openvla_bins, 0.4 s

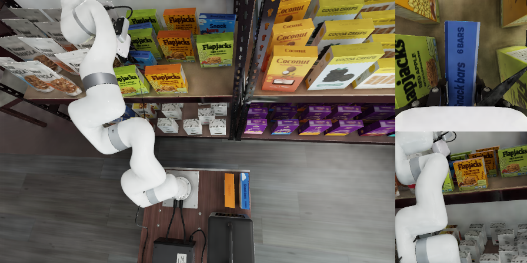R -285 -340 787, 30 18 94, -13 98 -14, 34. Camera 1346, -15 -32 -93

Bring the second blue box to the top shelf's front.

134 127 123 127 128 128 0
